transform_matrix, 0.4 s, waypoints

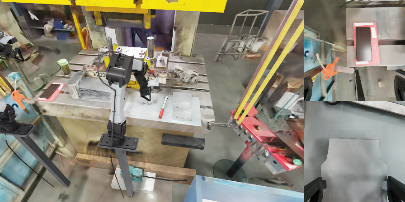R 355 -425 51, 4 -36 -93, -99 -13 1, 77. L 274 354 300, 43 -1 -90, -1 -100 1, 98. Camera -450 -548 770, 72 9 -69, 14 -99 1
right matrix: 0.120 -0.992 0.041 0.355 -0.925 -0.127 -0.359 -0.425 0.361 0.005 -0.932 0.051; gripper: 0.077
left matrix: 0.903 -0.009 0.430 0.274 -0.004 -1.000 -0.012 0.354 0.430 0.009 -0.903 0.300; gripper: 0.098

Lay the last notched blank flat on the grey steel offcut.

right matrix: 0.061 -0.998 0.034 0.355 -0.936 -0.069 -0.344 -0.590 0.345 -0.011 -0.938 0.087; gripper: 0.067
left matrix: 0.903 -0.009 0.429 0.274 -0.004 -1.000 -0.012 0.354 0.430 0.009 -0.903 0.300
